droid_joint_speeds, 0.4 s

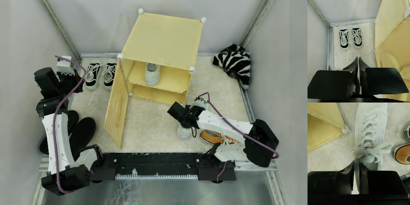R joints 51 73 45 -48 37 88, 209 -158 93, 58 -22 -78, -59 -78 -22, 9. L joints 18 56 67 -35 26 10, 303 336 327, 92 -15 -36, -15 -99 1, 0. Camera -172 -5 945, 49 2 -87, 0 -100 -2

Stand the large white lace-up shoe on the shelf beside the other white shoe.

[0.57, -0.19, 0.56, -1.09, -0.01, 0.50, 1.00, 0.00, 0.00, 0.00, 0.00, 0.00, 0.00, 1.00]
